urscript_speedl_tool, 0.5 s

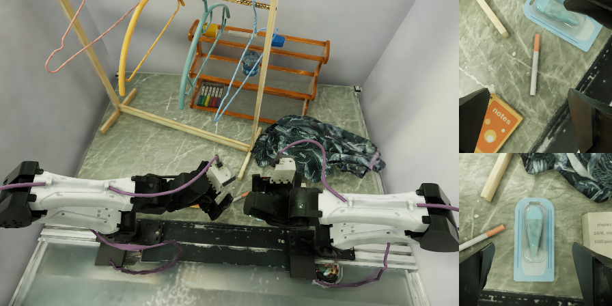R 141 717 311, -2 56 83, 100 -1 3, 86. L -18 714 294, 69 56 45, 54 1 -84, 87. Camera 841, 1 85 52, 100 -1 0

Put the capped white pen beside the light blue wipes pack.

halt
